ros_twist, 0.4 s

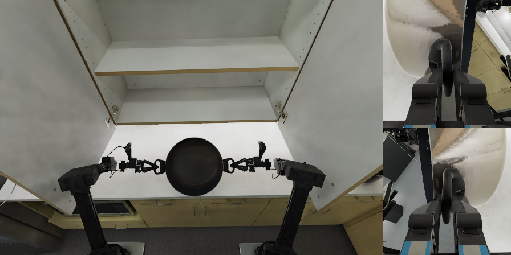R 406 -214 226, 15 96 -24, 67 -28 -69, 12. L 407 176 223, 10 -96 -25, -65 -25 71, 11. Camera -90 -21 1077, 67 1 -74, -1 -100 -3

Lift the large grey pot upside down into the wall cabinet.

right_twist: {linear: {x: -0.022, y: -0.002, z: 0.010}, angular: {x: -0.18, y: -0.68, z: 0.13}}
right_gripper: {position: 0.000}
left_twist: {linear: {x: -0.021, y: -0.002, z: 0.011}, angular: {x: 0.15, y: -0.69, z: -0.10}}
left_gripper: {position: 0.000}
